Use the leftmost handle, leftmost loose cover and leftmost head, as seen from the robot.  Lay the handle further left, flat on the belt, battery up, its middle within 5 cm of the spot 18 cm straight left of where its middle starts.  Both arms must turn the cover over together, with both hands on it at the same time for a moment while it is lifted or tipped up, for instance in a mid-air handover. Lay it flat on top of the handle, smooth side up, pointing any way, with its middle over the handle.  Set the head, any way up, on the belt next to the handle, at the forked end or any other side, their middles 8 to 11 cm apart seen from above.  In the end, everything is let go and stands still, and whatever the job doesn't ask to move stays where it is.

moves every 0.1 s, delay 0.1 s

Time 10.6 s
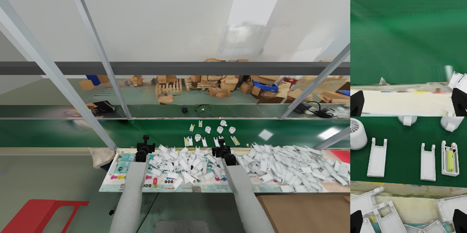C542 R590689359510564576599485500089e579655210 L441682366492559580599513500089e450656214 E500542

B520497500
B520497500
B520497500
B520496500
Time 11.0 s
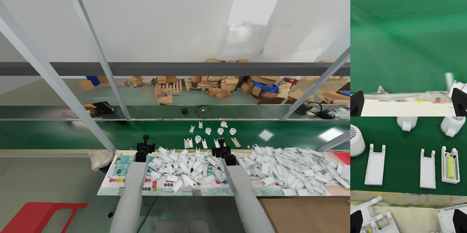C542 R592691360510564576599485500089e582657210 L444684365491559580599513501089e454657213 E500542

B519496500
B519496500
B519496500
B520496500
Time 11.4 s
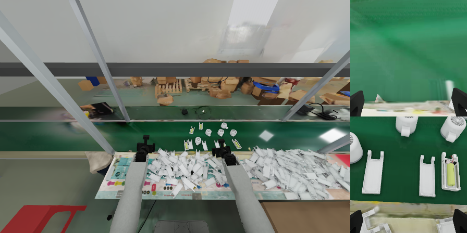C542 R591689360509564576599485501089e582655210 L443682365491559580599513501089e453655213 E500542

B520496500
B520497500
B520497500
B519497500
